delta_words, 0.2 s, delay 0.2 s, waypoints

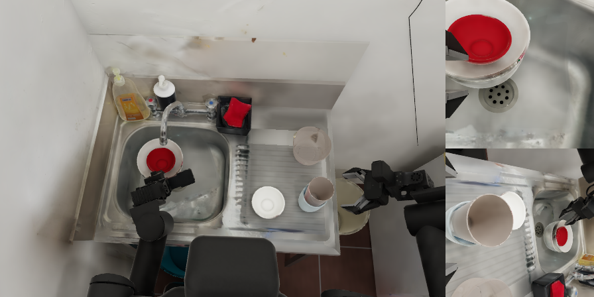R 359 1034 305, -75 65 11, 18 5 98, 90. L -193 1198 389, 3 88 48, 36 44 -82, 34. Camera 1332, 1 92 39, 100 -1 0

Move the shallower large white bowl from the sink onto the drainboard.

R right 14 up 13 tipaway 0 close 1 L right 9 down 29 away 17 tipaway 0 close 5
